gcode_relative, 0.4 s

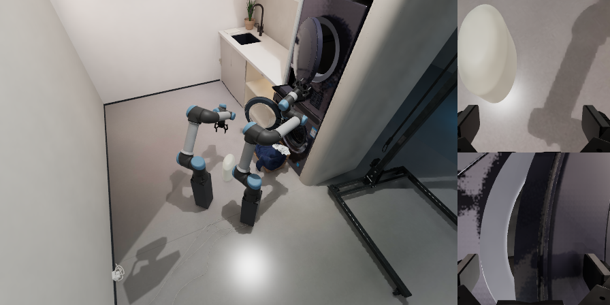R 701 -409 1166, 87 -40 28, 20 81 55, 85. L 580 300 499, -40 -7 -91, -17 99 0, 85. Camera -968 -424 2073, 62 25 -74, 38 -93 0

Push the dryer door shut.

T1 G91 G1 X9.5 Y-17.4 Z-1.2 A2.5 B1.6 C0.1 S84.9
T2 G91 G1 X0.0 Y0.0 Z0.0 A0.0 B0.0 C0.0 S85.0
